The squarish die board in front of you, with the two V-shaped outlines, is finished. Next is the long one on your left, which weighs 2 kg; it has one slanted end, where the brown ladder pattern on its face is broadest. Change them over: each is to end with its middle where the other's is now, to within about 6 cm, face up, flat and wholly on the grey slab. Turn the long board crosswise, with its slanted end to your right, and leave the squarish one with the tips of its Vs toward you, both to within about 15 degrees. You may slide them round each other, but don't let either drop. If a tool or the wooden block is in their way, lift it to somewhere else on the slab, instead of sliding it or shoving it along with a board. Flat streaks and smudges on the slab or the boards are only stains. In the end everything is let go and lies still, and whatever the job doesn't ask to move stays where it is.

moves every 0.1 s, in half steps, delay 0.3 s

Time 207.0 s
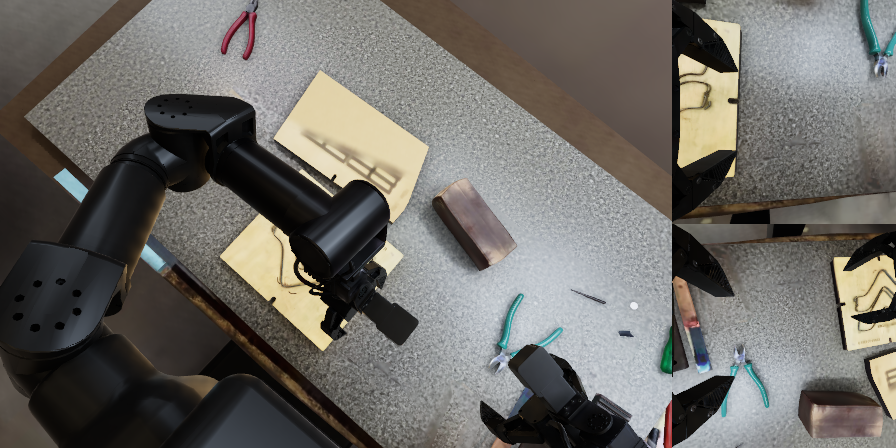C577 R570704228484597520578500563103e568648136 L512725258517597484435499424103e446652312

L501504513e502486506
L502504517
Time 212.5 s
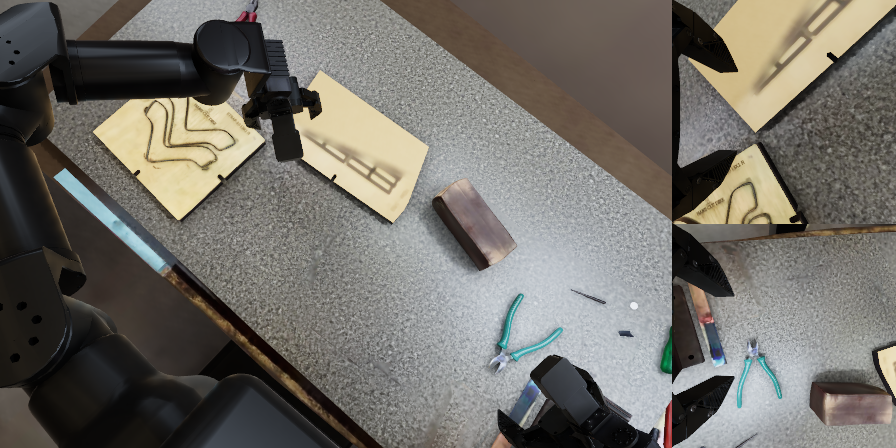C577 R574703225485597521579499561103e568645133 L474725360498598517401501485103e404625319

L587500580514540498500
L575498570513536497500e602514498
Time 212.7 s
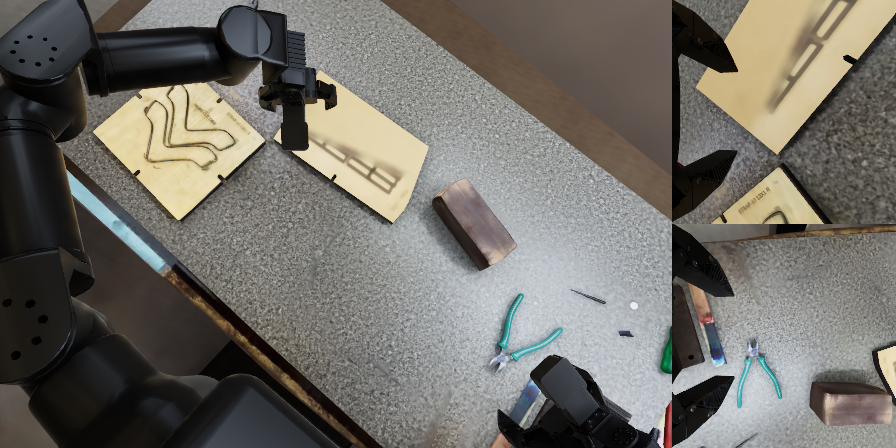C577 R574703225485597521579499561103e568645133 L479726366500598521400500497103e410627321

L552498550510524499500e575512495
L537504523504514499500
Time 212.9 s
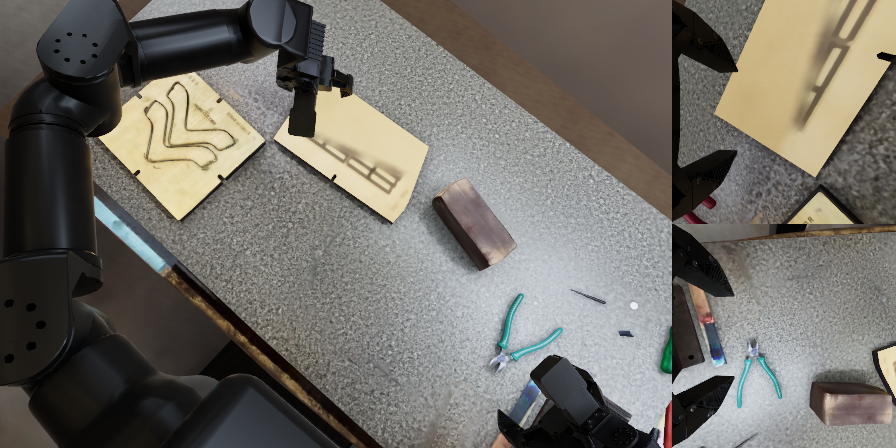C577 R574703225485597521579499561103e568645133 L491726378505596528401500517103e424628323

L521506505501508499500
L509502498
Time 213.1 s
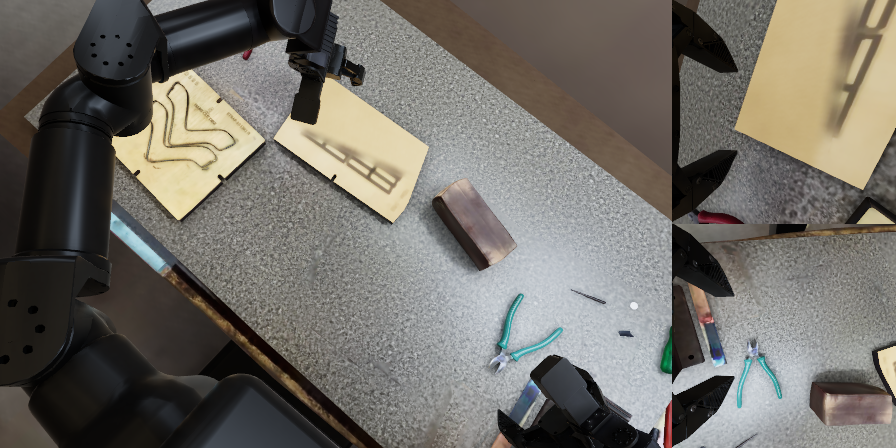C577 R574703225485597521579499561103e568645133 L497725386510594532404500528103e433628323

L504502496
L503502497
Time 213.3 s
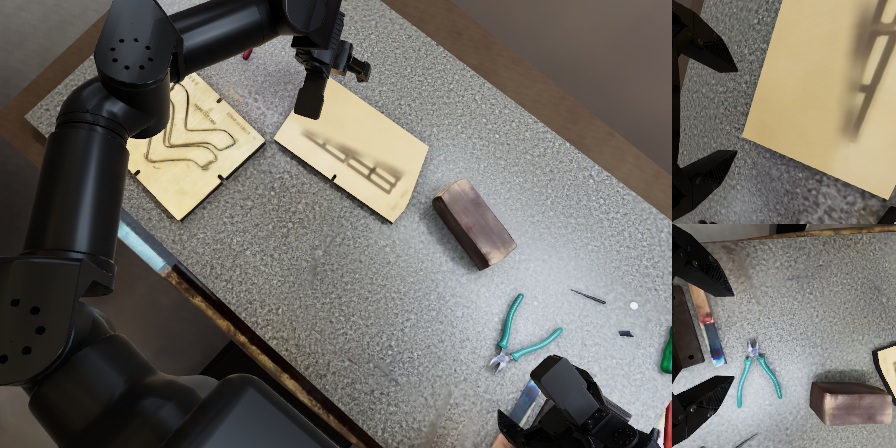C577 R574703225485597521579499561103e568645133 L500726388511594533405500532103e437629322

L503502495
L503504495
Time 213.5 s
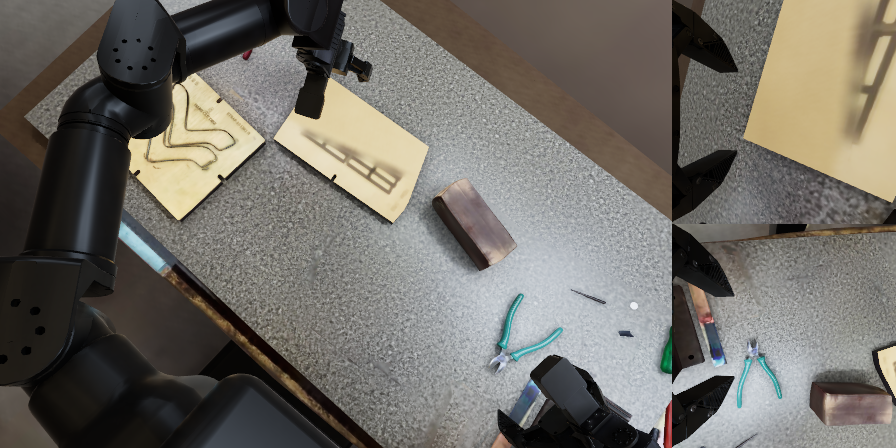C577 R574703225485597521579499561103e568645133 L500726388512594533405500532103e437629322

L503502497
hold
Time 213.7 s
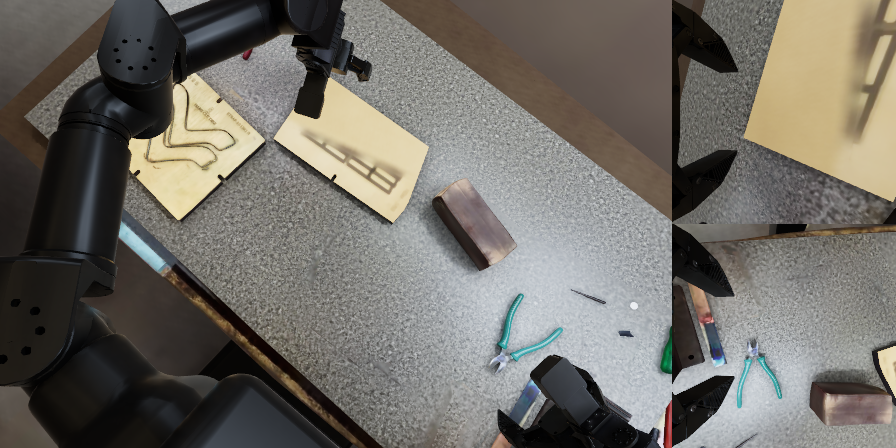C577 R574703225485597521579499561103e568645133 L500726388512594533405500532103e437629322

hold
hold
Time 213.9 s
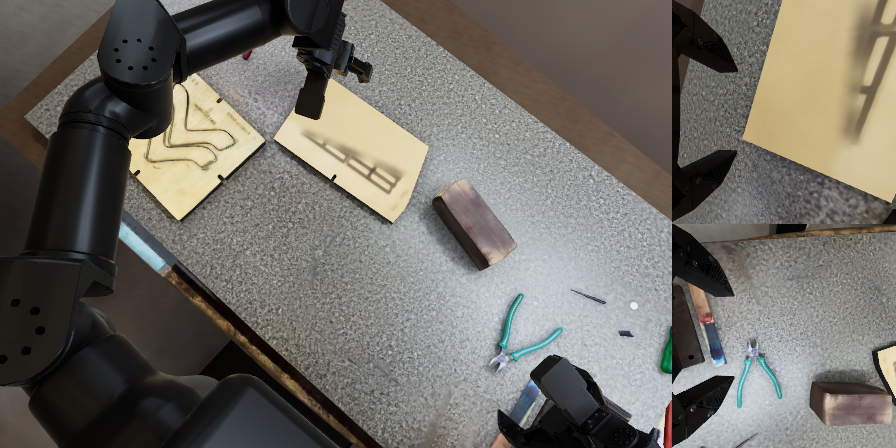C577 R574703225485597521579499561103e568645133 L500726388512594533406500533103e438629322

hold
L497512500
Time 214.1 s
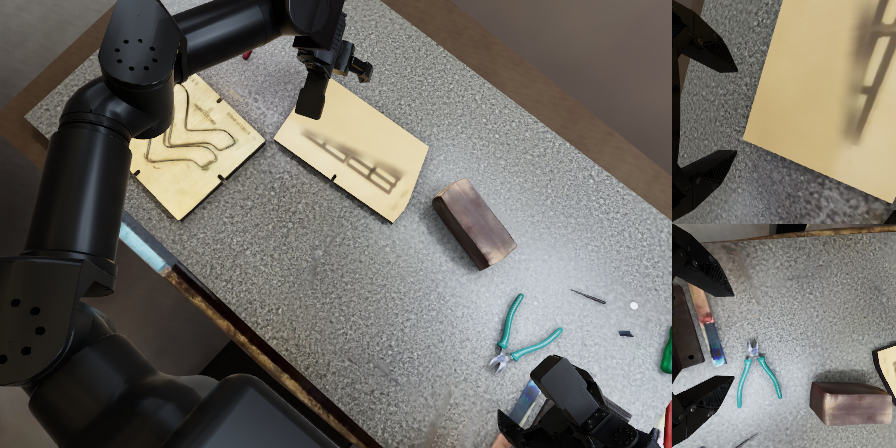C577 R574703225485597521579499561103e568645133 L500726388512594533406500533103e438629322

L494524502
L491544502
L493556501500502503500
L496544480
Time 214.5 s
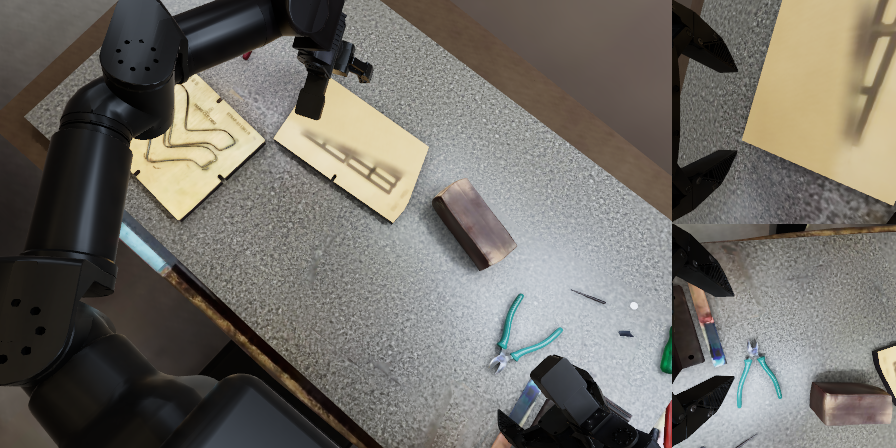C577 R574703225485597521579499561103e568645133 L500727388512594532406501533103e438629322

L497524463
L489510448496502501500
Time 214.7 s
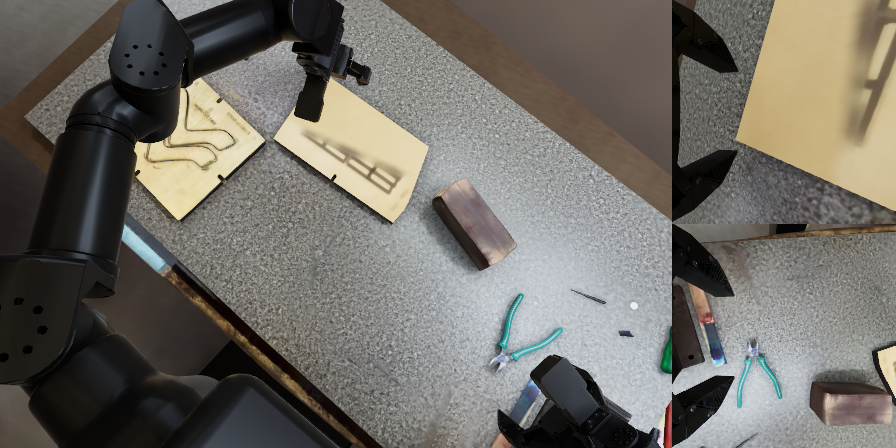C577 R574703225485597521579499561103e568645133 L500731389512594533406501533103e439631321

L484506434493504501500
L485506423490506501500
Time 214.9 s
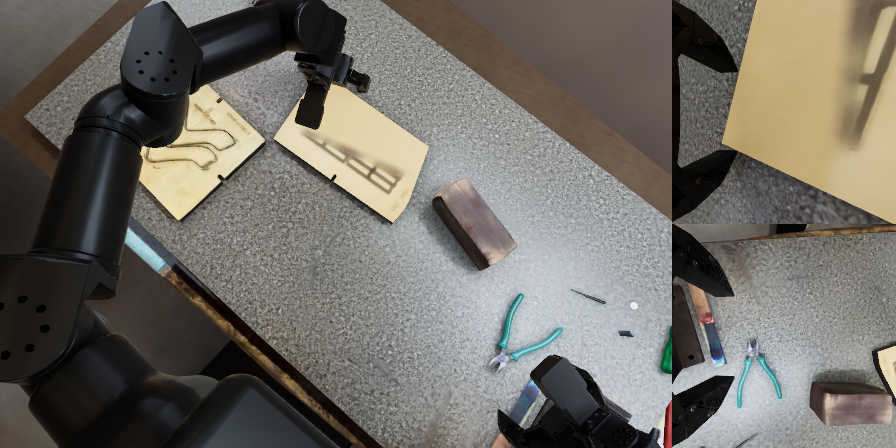C577 R574703225485597521579499561103e568645133 L500735386511594533406499534103e439633321

L483506421489506502500
L482506425490506504500
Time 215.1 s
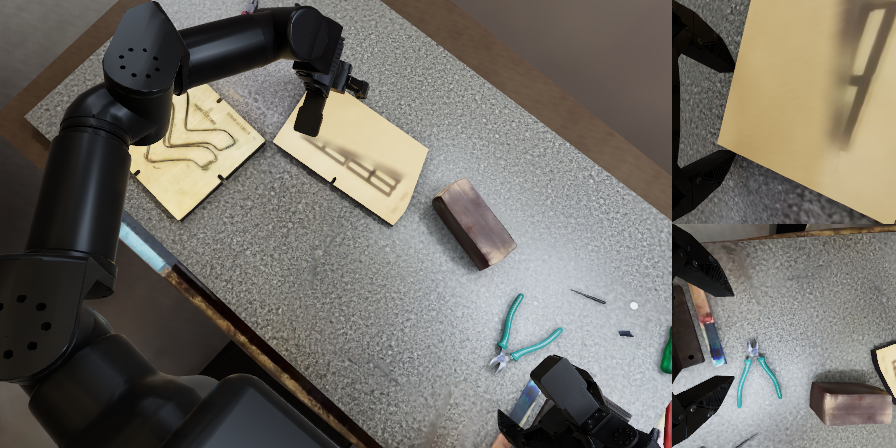C577 R574703225485597521579499561103e568645133 L499735382511594532406499534103e434633322

L483506424493508504500e456510496
L486508421491506502500e461512495
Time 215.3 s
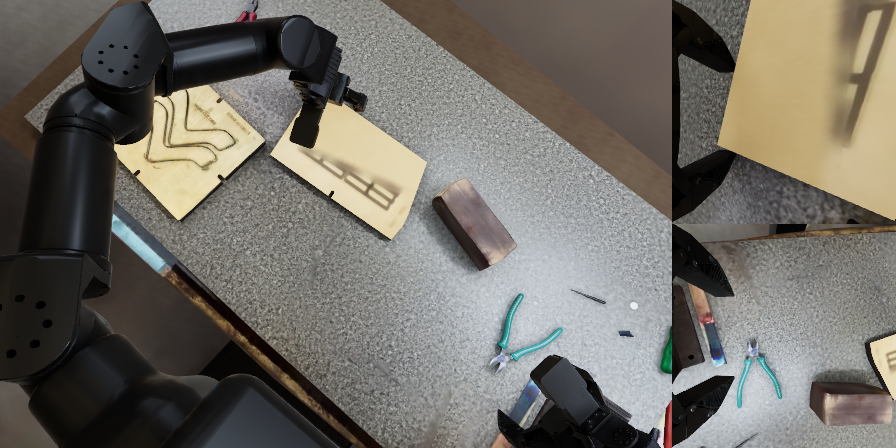C577 R574703225485597521579499561103e568645133 L498735375511595529407500536103e429632322

L491508420489506502500
L493506420490506504500
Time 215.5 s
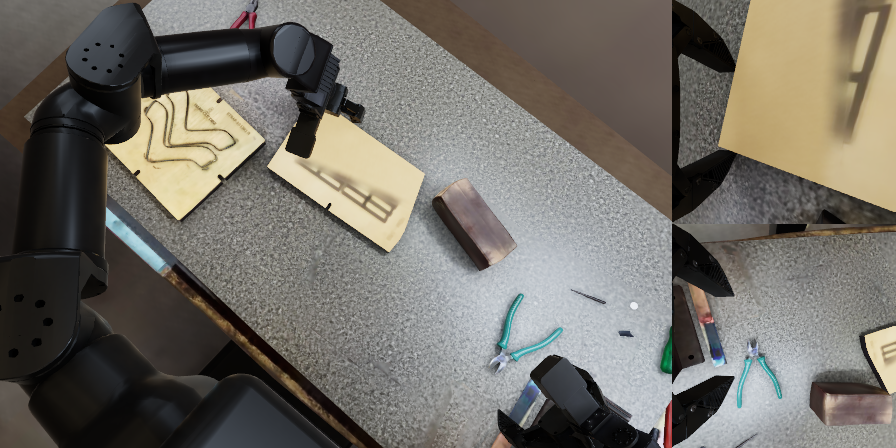C577 R574703225485597521579499561103e568645133 L496735368511596527408499538104e425632322

L495506419491506505500
L501506419490504504500
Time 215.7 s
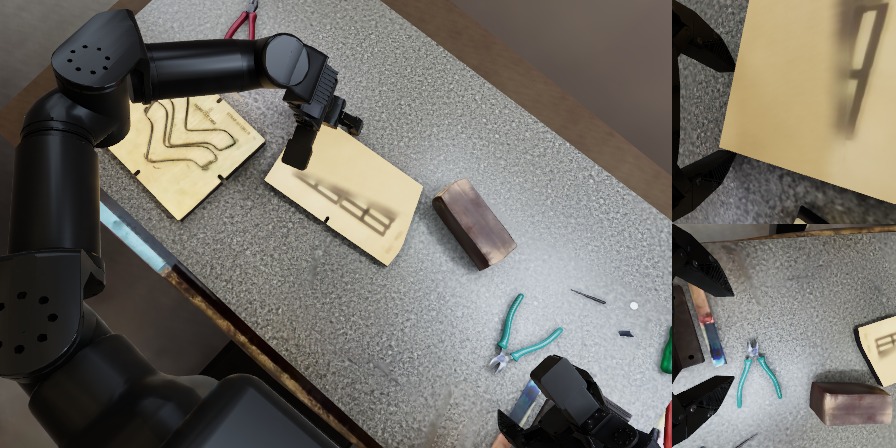C577 R574703225485597521579499561103e568645133 L495736361510597524408500540104e421633322

L503506419490504504500
L506504420490504504500
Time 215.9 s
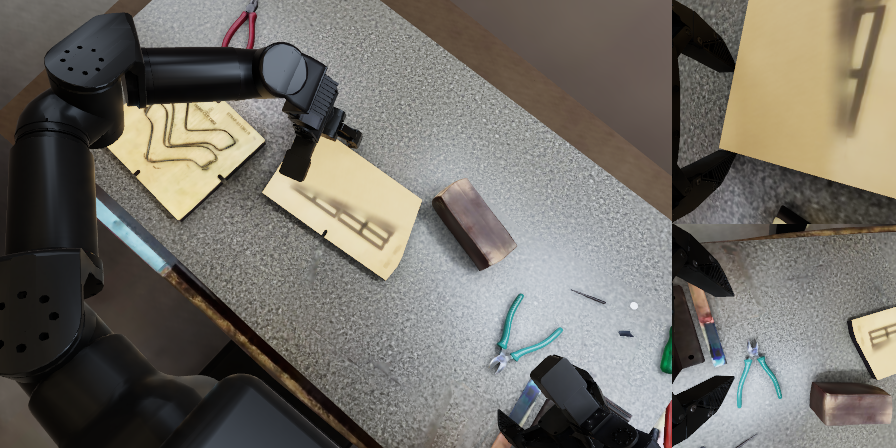C577 R574703225485597521579499561103e568645133 L495736353509597521409500542104e419633321

L509504420490504504500
L513504421491504502500e500522494
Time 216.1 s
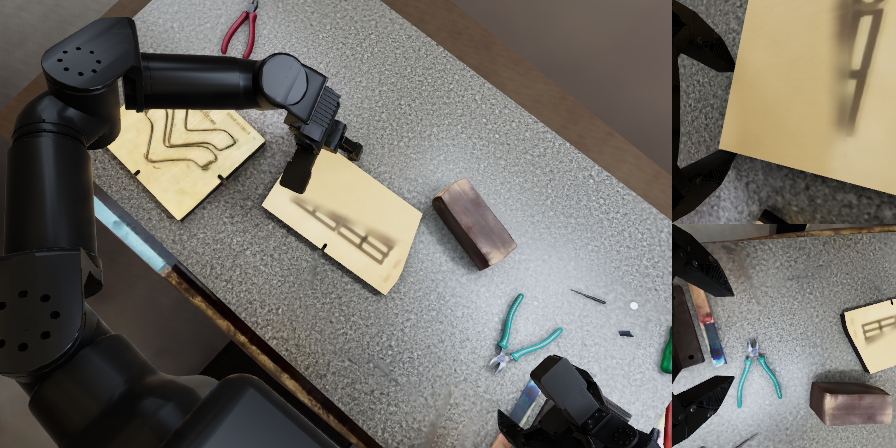C577 R574703225485597521579499561103e568645133 L495736346508598518409499542104e419634321

L519504422491504502500e506526495
L525506416490502504500
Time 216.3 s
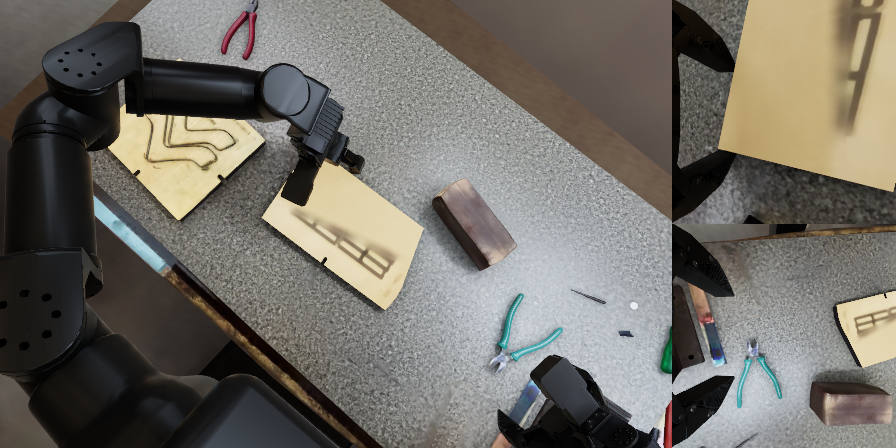C577 R574703225485597521579499561103e568645133 L495736339507599515410499543104e418634321

L528504417490502504500
L533502420490502501500
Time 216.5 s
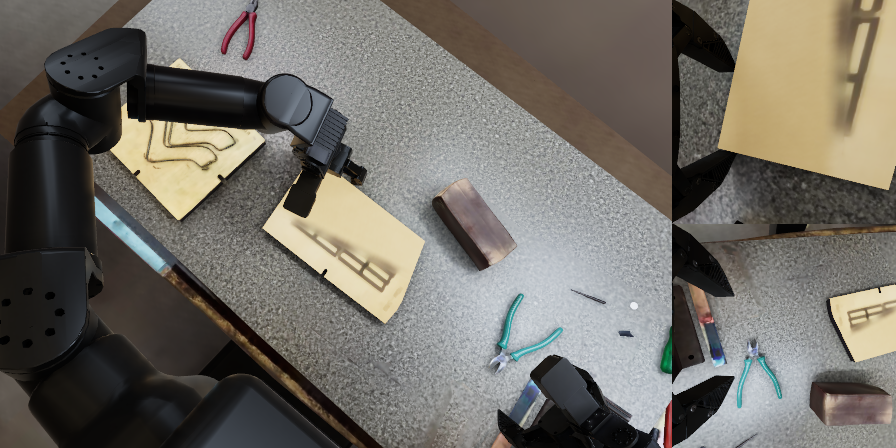C577 R574703225485597521579499561103e568645133 L496736333506599514410499544104e418636320

L533500423491502502500
L536500426491500502500
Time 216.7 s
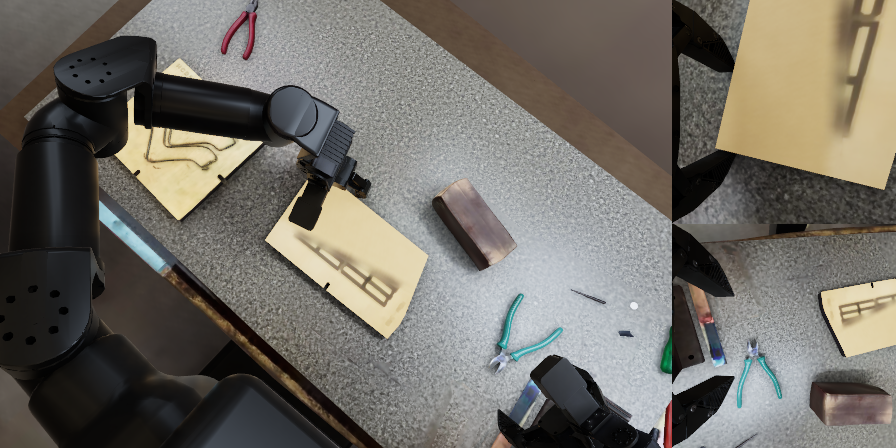C577 R574703225485597521579499561103e568645133 L498737325504599511410499544104e420638320

L541500426491500502500
L541500432491500502500
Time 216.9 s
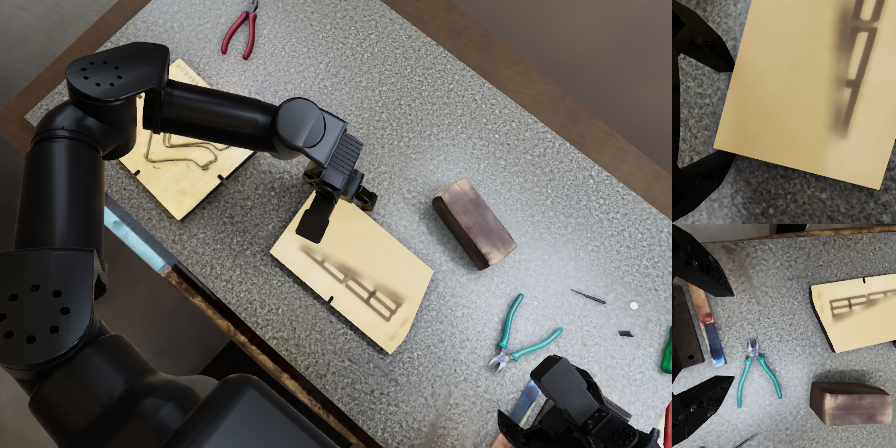C577 R574703225485597521579499561103e568645133 L501737318503600508410499544104e423640320

L541500434493498501500e533534486
L533500447494498500500e525532486
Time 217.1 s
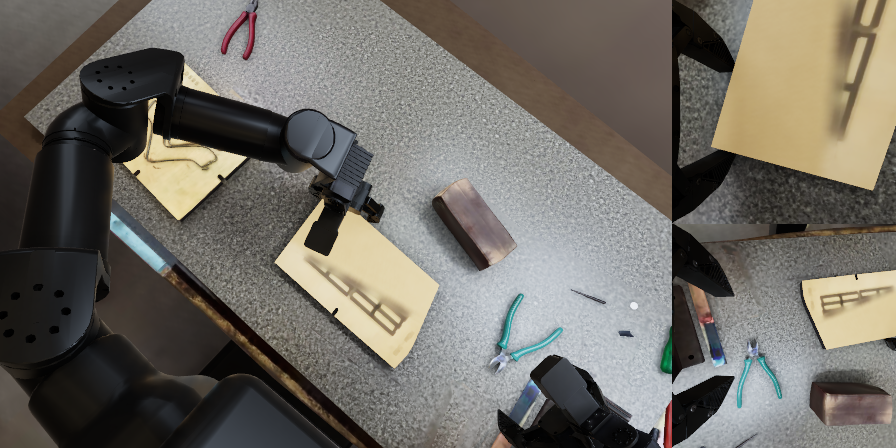C577 R574703225485597521579499561103e568645133 L504737312501600506410499543104e426641319

L527502452492498499500
L514500471
